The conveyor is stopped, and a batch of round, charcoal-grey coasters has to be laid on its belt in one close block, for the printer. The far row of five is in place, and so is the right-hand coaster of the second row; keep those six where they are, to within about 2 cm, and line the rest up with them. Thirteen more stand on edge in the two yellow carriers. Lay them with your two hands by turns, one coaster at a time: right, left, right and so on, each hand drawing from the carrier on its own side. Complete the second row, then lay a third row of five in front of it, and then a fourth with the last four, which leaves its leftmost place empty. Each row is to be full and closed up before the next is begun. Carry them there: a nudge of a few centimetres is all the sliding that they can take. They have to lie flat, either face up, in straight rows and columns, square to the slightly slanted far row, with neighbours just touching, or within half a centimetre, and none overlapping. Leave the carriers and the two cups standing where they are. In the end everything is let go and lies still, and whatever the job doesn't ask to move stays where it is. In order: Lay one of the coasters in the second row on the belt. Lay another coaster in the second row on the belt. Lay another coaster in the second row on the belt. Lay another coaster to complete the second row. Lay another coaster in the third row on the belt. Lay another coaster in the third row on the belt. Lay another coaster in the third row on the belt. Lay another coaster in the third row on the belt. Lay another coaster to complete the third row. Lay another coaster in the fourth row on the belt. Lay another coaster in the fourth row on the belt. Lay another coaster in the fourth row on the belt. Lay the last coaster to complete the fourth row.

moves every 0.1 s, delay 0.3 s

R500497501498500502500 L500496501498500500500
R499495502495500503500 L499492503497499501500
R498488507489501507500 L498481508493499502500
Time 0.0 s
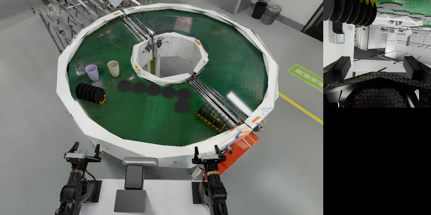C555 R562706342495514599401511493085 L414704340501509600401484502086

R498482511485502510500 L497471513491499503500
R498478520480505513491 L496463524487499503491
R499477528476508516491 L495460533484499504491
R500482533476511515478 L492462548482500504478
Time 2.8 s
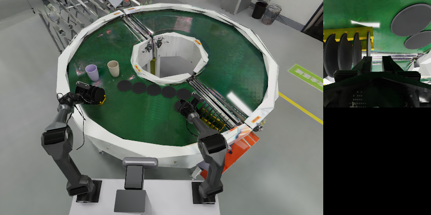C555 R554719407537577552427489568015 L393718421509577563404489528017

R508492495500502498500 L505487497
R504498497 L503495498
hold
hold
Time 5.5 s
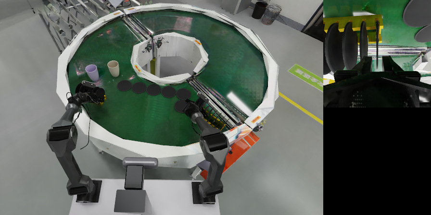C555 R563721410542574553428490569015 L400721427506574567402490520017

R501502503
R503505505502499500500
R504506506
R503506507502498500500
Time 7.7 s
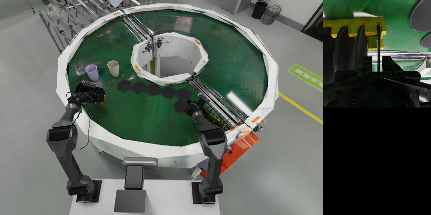C555 R567729415541574553428491569004 L400721427506574567402490520017

R501496501
R500496501
R500496501
R502488501503501501496
R503480501505501501496
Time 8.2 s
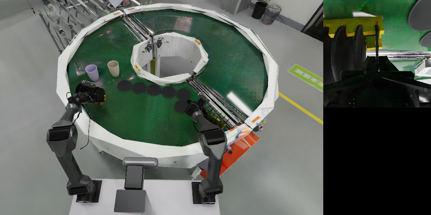C555 R567729415542574553428491569004 L400721427506574567402490520017

R506466500508502502496
R508455499510502503496
R505457499510502504496
R501464499508501506496
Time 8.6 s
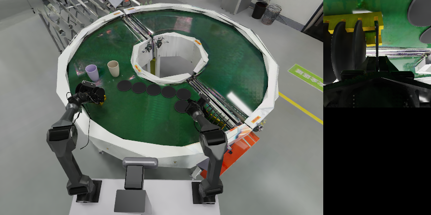C555 R568724415542572555429488570004 L400721427506574567402490520017

R482478504504498513496
R465488508501496519496
R442495516499491527496
R425499521498488532496
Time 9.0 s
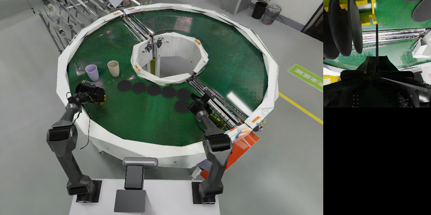C555 R569712416539569561432476570004 L400721427506574567402490520017

R410506526498484536496
R403510529498482538496
R406513531500483537496
R412513531502484536496
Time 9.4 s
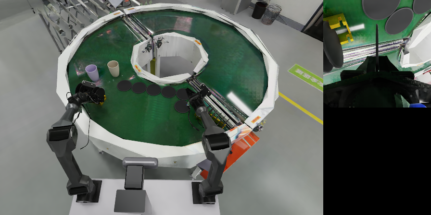C555 R549711421510580560438458566004 L400721427506574567402490520017

R428515529504489531496
R443514528506492527496
R462510523507497521496
R477505520508500516496
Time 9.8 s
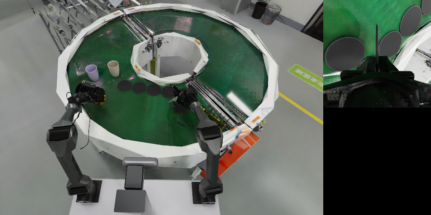C555 R523722428471581551444442560004 L400721427506574567402490520017

R489498516508503511496
R496495513507504508496
R499491510506505506496
R500488509505505506496
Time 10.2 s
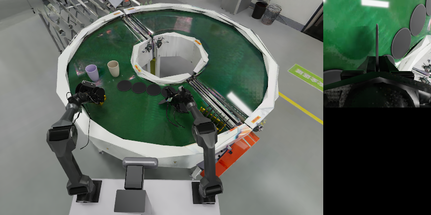C555 R513732432457576549449435556004 L400721427506574567402490520017

R499486509505505506496
R499485508505505506496
R499484508505505506496
R499484508505505506496
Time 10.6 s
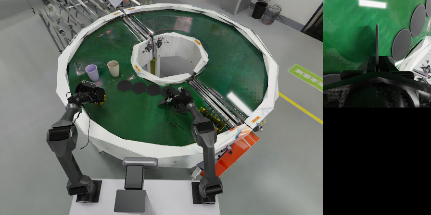C555 R513733432456575550450434556004 L400721427506574567402490520017

R499485507504504505496
R499487505503503503496
R500490502502502502496
R500494501
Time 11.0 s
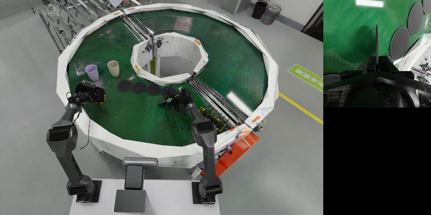C555 R513732434455572553454431556004 L400721427506574567402490520017

R499497500
hold
hold
hold
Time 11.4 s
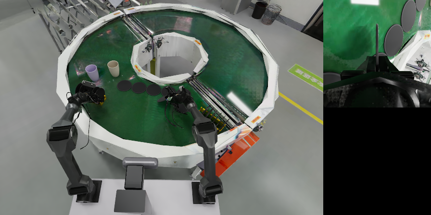C555 R513730435455570555456429555004 L400721427506574567402490520017

R502508501 L498501500499500498500
R503514502 L495503500497501496500
R504514502 L492503500496502493500
R503513502 L490504498495504491500
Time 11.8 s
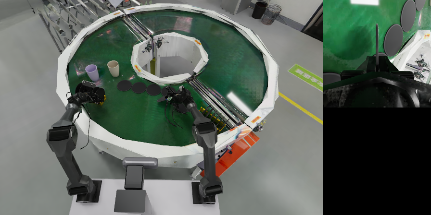C555 R513730435455570555456429555004 L400721427506574567402490520017

R502511501 L489502498496505489500
R501508500 L490500498497506488500
R501507500 L494499498498506489500
R501507500 L497497497499506490500
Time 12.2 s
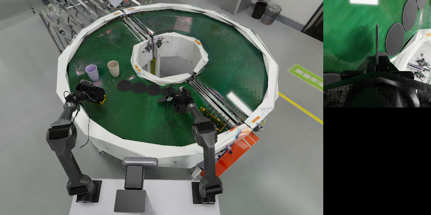C555 R514732435455570556457429555004 L397722428513576564403498523017

R501509500 L500498497499504492500
R501511500 L503498496499503494500
R501508500 L505499496499502496500
R500505500 L505499496498502496500
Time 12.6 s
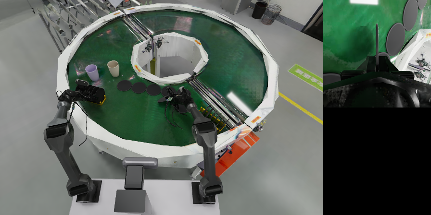C555 R514733435455570555456429555004 L393721429522574563404506526017

R500502499500499500515 L504499496498502496500
R500501499500499500515 L505499496498502496500
R500502499500499500510 L504500496499501497500
L502500498
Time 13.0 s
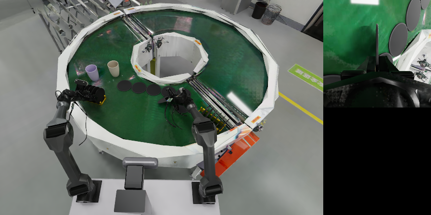C555 R514734435455570555456429555008 L394721429523574563404507527017

hold
L500501498
R500501499499500500517 L500501498
R500501499500500500517
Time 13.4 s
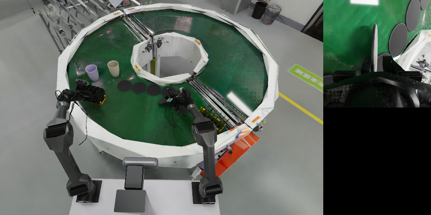C555 R514734435455570555456429554018 L395721429526574562405509528017

R501500498500501500526
R502500498500501499518
R502498498501501499526
R502495497501501499518
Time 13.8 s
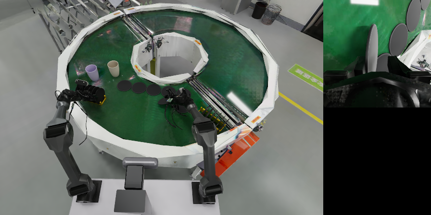C555 R514735435455570555456429555043 L395721428526574562405509528017

R503494496502501499522
R503493496502501499515
R503493496502501499507
R503494496
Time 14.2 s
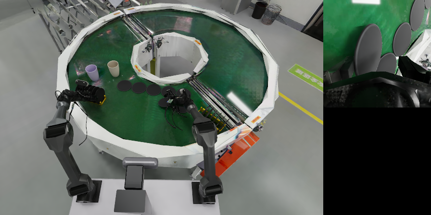C555 R515736434456571555456430556076 L395721428526574562405510528017

R503493495502501499500
R504493495
R505492495503501499500
R505493494503502499500
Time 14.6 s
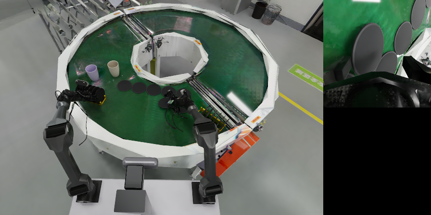C555 R517735432458571556456430556083 L395721428526574562405509528017

R505487495
R504481496
R506471491500499497500
R509465484498498494500
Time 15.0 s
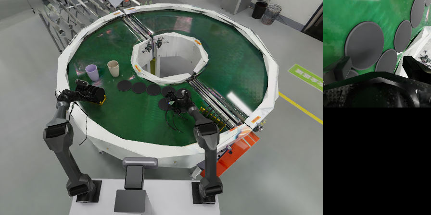C555 R518734430459570558456429555083 L395721428526574562405509528017

R520467471496498487492
R529471462494500481492
R545482456494503473478
R556492454493506467482
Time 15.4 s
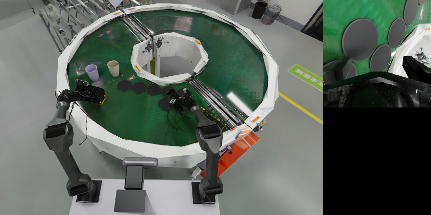C555 R521722426462572558453431555079 L395721428526574562405509528017

R565499457495508463475
R570503462496510461482
R569506472498510462474
R567507479500510463482
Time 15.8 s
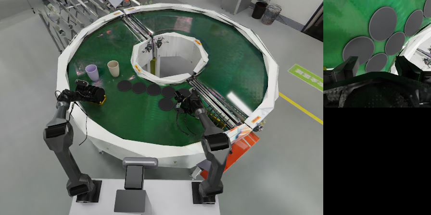C555 R538715411490583555437452561050 L395721428526574562405509528017

R557510489500507467483
R548512496500505471490
R535513502500502479495
R526515505499501484500
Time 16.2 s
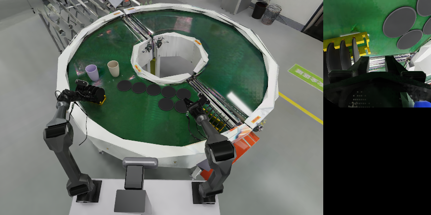C555 R558715403525580554431476568020 L395721428526574562405509528017

R519516506498500488500
R515515507498500491500
R511512505497499492500
R510511504497499493500
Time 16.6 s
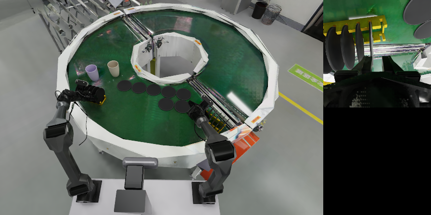C555 R565717403537575555430483569015 L395721428526574562405509528017

R509509503497499492500
R509508502497499493500
R509508502497499493500
R508508502497499493500
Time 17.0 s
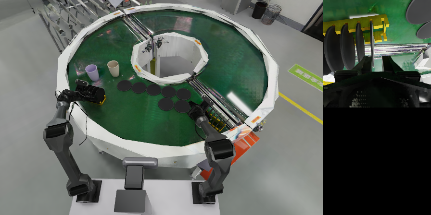C555 R566718404537575555430483570015 L395721428526574562405509528017

R507506502498499493500
R506503501499500495500
R504500500500501497500
R502500499
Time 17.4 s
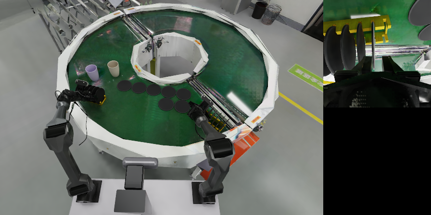C555 R567720405539574554428487569015 L395721428526574562405509528017

hold
hold
hold
hold
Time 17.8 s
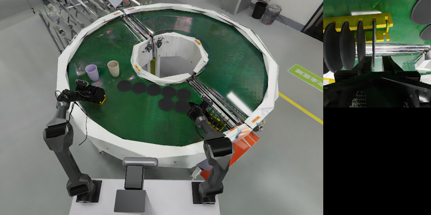C555 R568720405540573555428488569015 L395721428526574562405509528017

hold
hold
hold
L502503503
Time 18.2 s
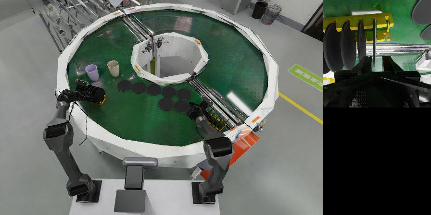C555 R568720405541573555429489569015 L395721428526574562405509528017

L504506506501499500500
L504507508
L504510509
L505510508
L504508506
L503505505
L502502505
L502502505
